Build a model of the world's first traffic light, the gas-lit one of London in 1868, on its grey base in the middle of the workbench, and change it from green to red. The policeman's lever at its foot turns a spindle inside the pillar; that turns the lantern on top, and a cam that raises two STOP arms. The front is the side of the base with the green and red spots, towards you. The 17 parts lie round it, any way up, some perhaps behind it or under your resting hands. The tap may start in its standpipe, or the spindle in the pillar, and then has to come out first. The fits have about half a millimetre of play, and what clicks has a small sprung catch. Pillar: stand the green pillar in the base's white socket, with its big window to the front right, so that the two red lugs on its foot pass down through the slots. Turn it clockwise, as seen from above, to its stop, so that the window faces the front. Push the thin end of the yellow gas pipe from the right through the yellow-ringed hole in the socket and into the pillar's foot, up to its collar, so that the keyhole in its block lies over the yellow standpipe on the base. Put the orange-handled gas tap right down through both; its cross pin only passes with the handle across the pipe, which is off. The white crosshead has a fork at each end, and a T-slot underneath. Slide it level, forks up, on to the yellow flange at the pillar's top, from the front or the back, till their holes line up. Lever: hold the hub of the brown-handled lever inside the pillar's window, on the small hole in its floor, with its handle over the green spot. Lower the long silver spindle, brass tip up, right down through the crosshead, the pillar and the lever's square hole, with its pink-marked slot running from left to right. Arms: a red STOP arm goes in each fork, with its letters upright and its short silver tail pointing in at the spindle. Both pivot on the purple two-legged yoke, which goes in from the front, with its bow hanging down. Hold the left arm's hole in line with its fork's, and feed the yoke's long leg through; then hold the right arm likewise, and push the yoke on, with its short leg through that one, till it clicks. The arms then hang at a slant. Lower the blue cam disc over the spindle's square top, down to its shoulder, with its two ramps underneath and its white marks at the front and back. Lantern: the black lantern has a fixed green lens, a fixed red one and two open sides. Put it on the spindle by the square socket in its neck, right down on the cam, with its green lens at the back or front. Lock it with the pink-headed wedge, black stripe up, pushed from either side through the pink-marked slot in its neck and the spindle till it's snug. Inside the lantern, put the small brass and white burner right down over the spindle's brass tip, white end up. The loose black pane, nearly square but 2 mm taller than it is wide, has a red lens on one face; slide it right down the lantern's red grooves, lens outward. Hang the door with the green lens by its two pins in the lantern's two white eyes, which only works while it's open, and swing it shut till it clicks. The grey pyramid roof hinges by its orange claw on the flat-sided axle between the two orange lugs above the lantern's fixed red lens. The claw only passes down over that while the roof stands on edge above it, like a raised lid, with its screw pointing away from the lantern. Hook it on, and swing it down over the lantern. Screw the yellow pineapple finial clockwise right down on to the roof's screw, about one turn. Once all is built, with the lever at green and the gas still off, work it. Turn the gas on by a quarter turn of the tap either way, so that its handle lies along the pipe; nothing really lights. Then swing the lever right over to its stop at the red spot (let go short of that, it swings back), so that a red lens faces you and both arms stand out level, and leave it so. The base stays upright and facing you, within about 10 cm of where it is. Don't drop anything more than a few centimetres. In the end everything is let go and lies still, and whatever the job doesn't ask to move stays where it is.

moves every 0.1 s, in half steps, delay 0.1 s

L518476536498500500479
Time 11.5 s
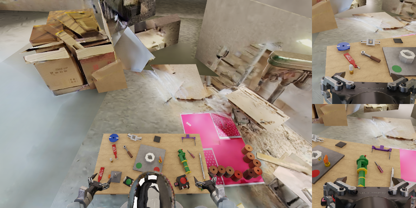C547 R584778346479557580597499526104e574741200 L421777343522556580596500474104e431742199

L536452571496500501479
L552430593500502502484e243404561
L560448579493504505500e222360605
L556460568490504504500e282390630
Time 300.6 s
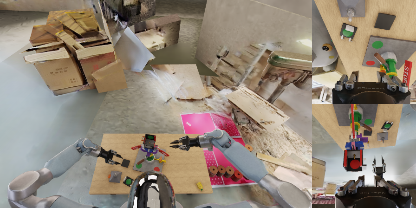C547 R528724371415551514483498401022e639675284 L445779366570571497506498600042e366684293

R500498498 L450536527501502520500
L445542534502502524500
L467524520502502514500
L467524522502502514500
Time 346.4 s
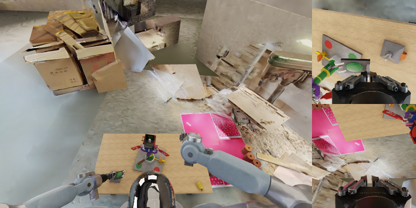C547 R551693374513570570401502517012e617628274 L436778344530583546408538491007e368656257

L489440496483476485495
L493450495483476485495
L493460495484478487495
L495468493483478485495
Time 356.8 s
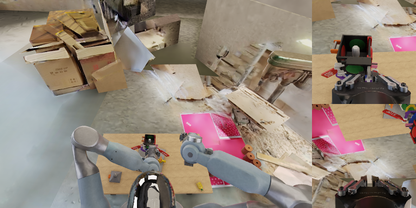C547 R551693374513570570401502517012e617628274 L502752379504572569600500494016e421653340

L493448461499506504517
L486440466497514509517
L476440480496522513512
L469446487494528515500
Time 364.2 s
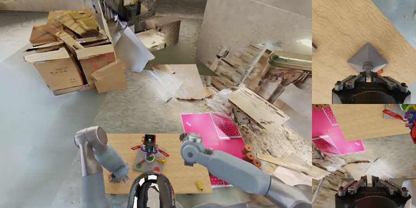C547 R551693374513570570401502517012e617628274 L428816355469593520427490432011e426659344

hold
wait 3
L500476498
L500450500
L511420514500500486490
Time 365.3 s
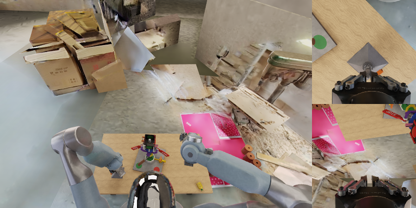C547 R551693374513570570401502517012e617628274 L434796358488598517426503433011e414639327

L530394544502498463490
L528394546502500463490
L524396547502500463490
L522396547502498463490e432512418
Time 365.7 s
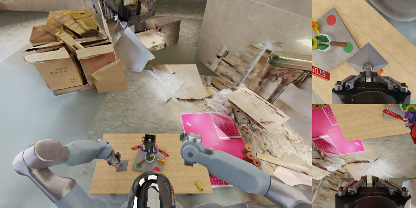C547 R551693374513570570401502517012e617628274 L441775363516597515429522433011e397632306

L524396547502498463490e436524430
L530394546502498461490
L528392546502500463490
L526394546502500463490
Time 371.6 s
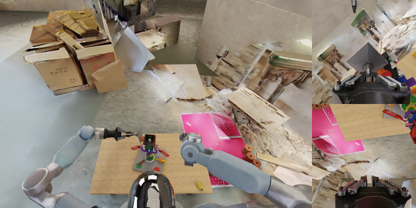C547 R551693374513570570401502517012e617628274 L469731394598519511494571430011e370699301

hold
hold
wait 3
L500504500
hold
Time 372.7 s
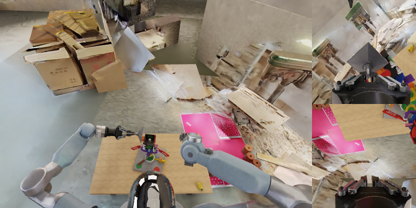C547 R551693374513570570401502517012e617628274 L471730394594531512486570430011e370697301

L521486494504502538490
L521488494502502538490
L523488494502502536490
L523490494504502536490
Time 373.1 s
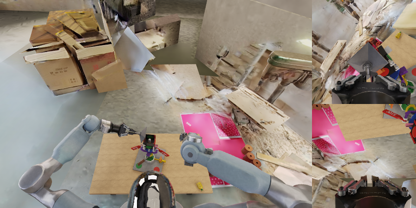C547 R551693374513570570401502517012e617628274 L474727394583554512468565431011e371690305

L523492494504502536490
L525492494504502538490e527450538
L526494496504502538490e531444541
L524496496502502536490
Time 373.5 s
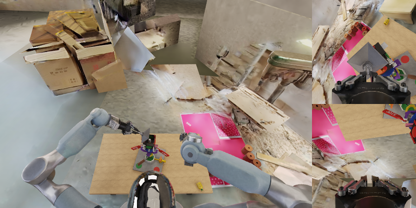C547 R551693374513570570401502517012e617628274 L479726393566574514452555432011e376682313

L524498496502500536490
L524500496504500538490
L524502496504502538490
L524502496502502536490e561424538
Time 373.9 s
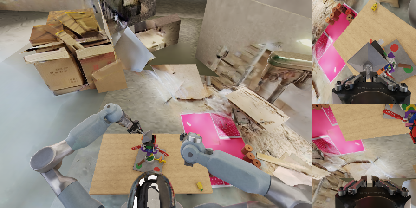C547 R551693374513570570401502517012e617628274 L484726393544589515438542434011e385672322

L522504498502500536490e568416533
L516506499502500538490
L516508499504500538490
L518508501504500536490e589422522
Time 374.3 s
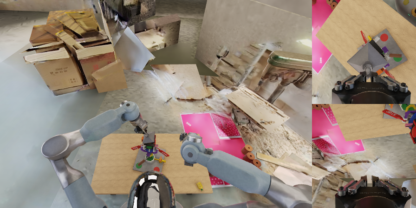C547 R551693374513570570401502517012e617628274 L488726392519597516429525435011e399658330

L510506500502500522490e561432504
L503506504501498520490
L503508504502498522490
L512506500503500520490e569448499
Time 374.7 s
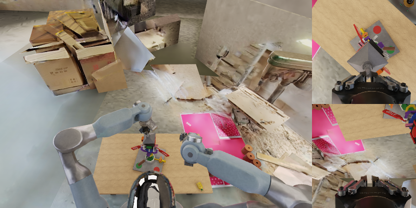C547 R551693374513570570401502517012e617628274 L491728392502598517425513435011e413647332

L502504502502498512490e551448487
L497506505502498514490
L499508504501498518490
L506506501501500518490
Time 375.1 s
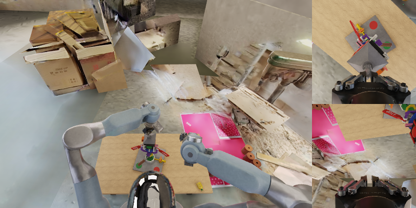C547 R551693374513570570401502517012e617628274 L493729392491598518424505435011e424639332

L506506501503500516490e562468494
L500504502502498510490e541472489
L496500503
L492500503
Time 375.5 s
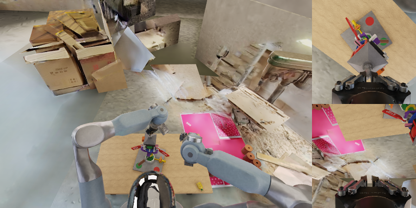C547 R551693374513570570401502517012e617628274 L494730392483597519424499435011e433635332

L496500503
L496500503
L496500503
L496500503
L496500501
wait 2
L498500500500500500514
L498500500500500500511
L498500500500500500509
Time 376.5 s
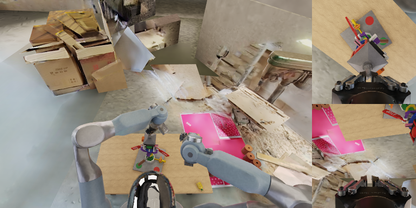C547 R551693374513570570401502517012e617628274 L494730392483597519424499435016e433635332

hold
hold
hold
hold
R511530494494494499540 L502484498
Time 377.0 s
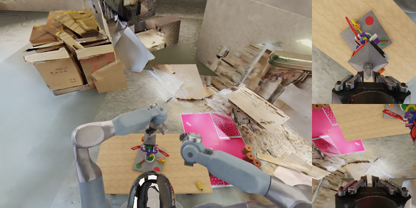C547 R551693374513570570401502517012e617629274 L494730392483597519424499435021e433635332

R521558490488488500540 L505468493
R526576486484488501532 L509460494
R516550489490492500514 L510472496e515472479
R514550489490492500505 L493476493e506468473
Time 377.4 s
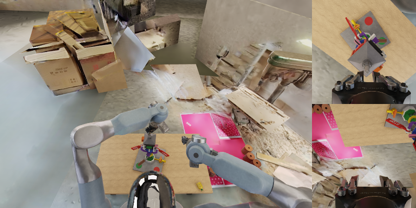C547 R555703373509575566401503510052e623636275 L495725391483597518424499435021e433633330

R520562488488488498500 L471472495
R524576484484488499500 L466470491
R514552488488492500500 L478482491
R516550487490494502500 L464488490e483476468
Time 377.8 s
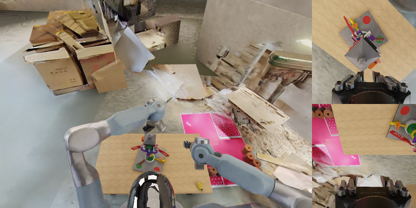C547 R559714371505580560400505502055e629645275 L490719390483597519424499435021e430628325

R522560486490492500500 L443490487e469472459
R523574480486490500500 L427484490
R514550486490492500500 L454492491
R514550486492494501500 L454498491
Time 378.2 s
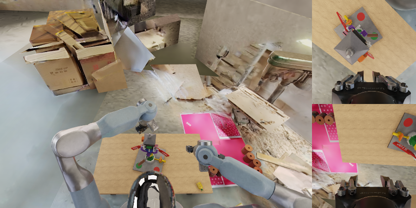C547 R563725369502584554400505496055e634655274 L479717388483597519424499435021e424624318

R519560483492492499500 L441500488e471480458
R522572476488492500500 L429498488e469476448
R515548483492496501500 L452496490
R515548483492496501500 L454504489
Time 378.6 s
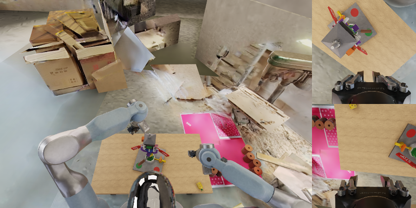C547 R567736366500587550401505490055e639668273 L468716385483597519424499435021e418622311

R521558480494494499500e515586481 L441508489
R524568476492494501500 L429510488e468490457
R511546482494496501500 L456506491e494482463
R510542486496496503500e501536494 L454506489
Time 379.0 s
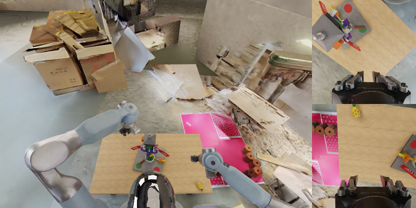C547 R572747362499589545401505487055e641686269 L457718384483597519424499435021e411621305

R518554485493500495500 L441512489
R511548482493500497500 L460510490
R502518489 L489504496e506490487
Le515488491
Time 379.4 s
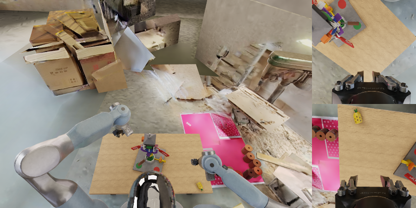C547 R574755360501590543401507487055e641691268 L448719382483597519424499435021e407621301

hold
hold
R509528490498500498500 L488502498
R511526490496496501500 L488502498
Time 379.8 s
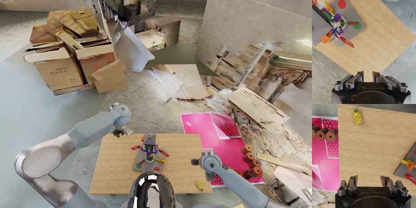C547 R575756360501590543401508487055e641691267 L448719382482597519424499435021e409620300

R509542482494498501500e500486478 L479504497
R513528492500496502500 L486504498e504490485
R512522486497494505500e499474472 L491502497e512486486
R506512489495492505500e498458478 L496500499
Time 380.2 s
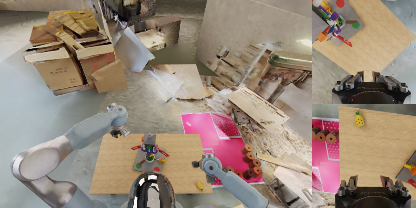C547 R577761359501591542401507486055e641691264 L445720382483597519424499435021e408619298

R516532485492488503500e497442472
R529558477488486504500e496446462
R528558475488488502500e495456470
R531566468486490498500e497470480 Le513490492
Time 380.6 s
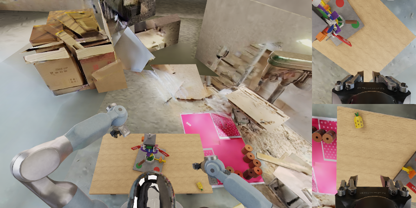C547 R578766357496591541402504481055e641686259 L444720381483597519424499435021e409618297

R528568471488492498500 Le515488491
R526568473488494500500
R521548480490496500500
R519548481492496499500
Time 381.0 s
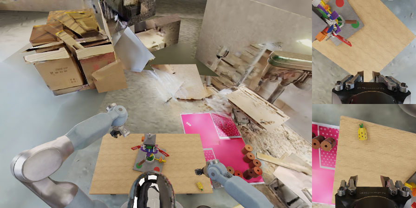C547 R583779352495593535403504475055e641683257 L444720381482597519424499435021e411617297

R518558477492496499500
R522568472492496499500
R515548481494496501500 Le511492492
R515548479494498501500 Le511490492
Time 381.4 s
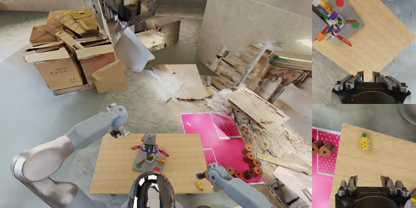C547 R587790348494595531404503472055e641683258 L445720381483597519424499435021e411617297

R516558477494496499500
R517566471490494500500
R513548482494496501500
R514540486496498501500e500514502
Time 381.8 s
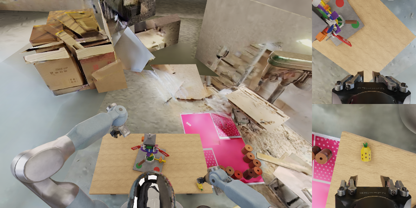C547 R590800344493596526405502468055e641684259 L444720381483597519424499435021e412616296

R510538484496498501500e500516502
R508532488496498501500
R507526491
R507522493498498498500
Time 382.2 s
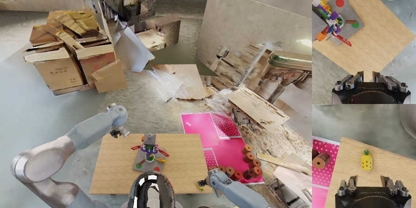C547 R591807341493597524406501466055e641686260 L444720381483597519424499435021e412616296

R507520491 Le507494493
R505516493 Le509494492
R505514493496498501500
R503514493
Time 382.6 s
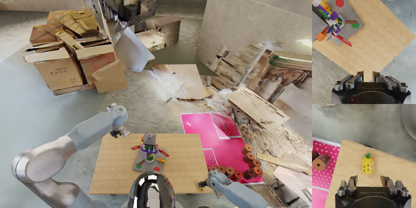C547 R592811340493597523406501465055e641686261 L444720381483597519424499435021e413615296

R505512495e500510498
R503514493e499510496
R502508500
hold
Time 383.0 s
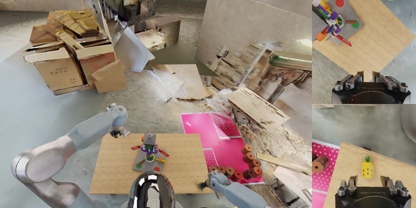C547 R593813338493597521406501465055e641687262 L444720381483597519424499435021e414615296

hold
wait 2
R499524504
R497542509498498500500
R502536502
